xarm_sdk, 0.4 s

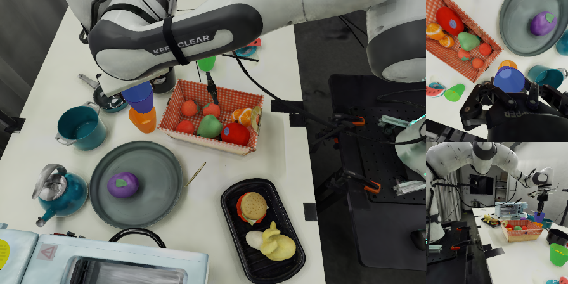R 769 -74 167, -2 -5 -100, 87 49 -4, 78. Camera 551 354 739, 3 -46 -89, -100 -6 0
arm.set_servo_cartesian([769.2, -73.7, 166.8, -177.9, 1.9, 119.7])
arm.set_gripper_position(748)

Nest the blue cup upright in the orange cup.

arm.set_servo_cartesian([776.7, -69.9, 161.3, -179.7, 0.4, 119.5])
arm.set_gripper_position(360)
